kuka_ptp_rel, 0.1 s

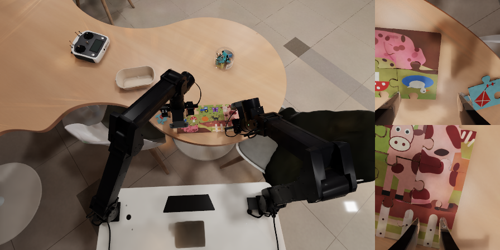R joints 11 91 46 -21 1 1, 331 -242 15, 35 6 -93, 17 -98 0, 23. L joints -37 139 126 -78 2 143, 381 30 32, -8 1 -100, -3 100 1, 66. Camera 11 -4 805, 39 -1 -92, -4 -100 -1

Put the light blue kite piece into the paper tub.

R: GRIP(22.3)
L: PTP_REL {A1 1.58, A2 -2.91, A3 -5.11, A4 3.24, A5 -0.44, A6 -0.35}
L: GRIP(66.4)
